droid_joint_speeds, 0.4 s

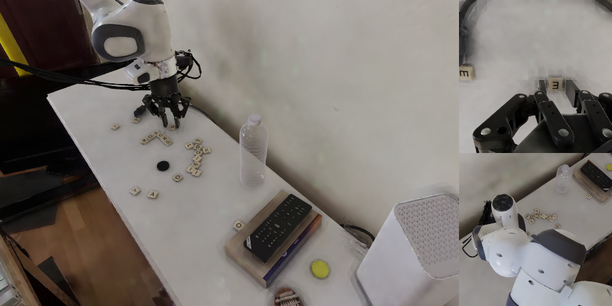R joints 32 52 -25 -114 50 154 115, 553 24 19, -2 0 -100, 57 -82 -1, 34. Camera 177 -588 575, 51 50 -70, 69 -73 -3

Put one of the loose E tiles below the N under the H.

[0.00, 0.01, 0.01, 0.01, 0.01, 0.00, 0.00, 0.62]
